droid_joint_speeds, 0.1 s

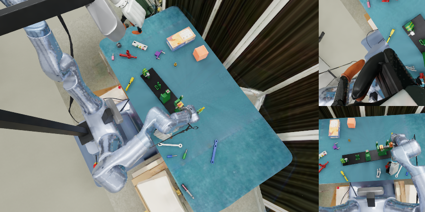R joints -78 97 129 -48 29 -80 -225, 280 -158 30, 47 -4 -88, -85 -28 -44, 31, tips -37 93 116, -59 119 140, -43 77 79, -57 76 66, -73 78 56. L joints -135 -20 72 -77 155 67 -97, 334 306 402, -52 0 -86, 70 -57 -43, 28, tips 13 94 120, 35 124 141, 30 83 80, 44 81 69, 59 84 56. Camera 197 -224 1051, 12 20 -97, 87 -50 0

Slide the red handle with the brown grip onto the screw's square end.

[-0.05, 0.04, 0.00, 0.12, -0.01, -0.04, 0.01, 0.76, 0.000, 0.000, 0.000, 0.000, 0.000, 0.000, 0.000, 0.000, 0.000, 0.000, 0.000, 0.000, 0.000, 0.000, 0.000, 0.00, 0.00, 0.00, 0.00, 0.00, 0.00, 0.00, 0.68, 0.000, 0.000, 0.000, 0.000, 0.000, 0.000, 0.000, 0.000, 0.000, 0.000, 0.000, 0.000, 0.000, 0.000, 0.000]
